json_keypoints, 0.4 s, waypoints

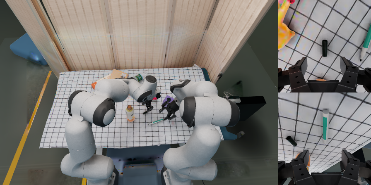R 385 -179 94, -23 66 -72, -94 -33 -1, 58. L 456 -57 95, -4 8 -100, -87 -50 0, 58. Camera -163 -13 1219, 56 0 -83, -1 -100 -1
{"right": {"points": [412.4, -258.2, 180.2, 422.0, -166.2, 94.3, 348.2, -192.2, 93.8]}, "left": {"points": [460.4, -66.8, 214.4, 421.7, -76.6, 94.7, 489.4, -37.8, 95.0]}}

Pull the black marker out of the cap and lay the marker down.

{"right": {"points": [410.6, -259.8, 196.4, 432.5, -163.2, 110.7, 333.5, -198.1, 110.3]}, "left": {"points": [460.2, -66.1, 231.0, 408.4, -82.9, 111.8, 499.8, -31.4, 111.1]}}
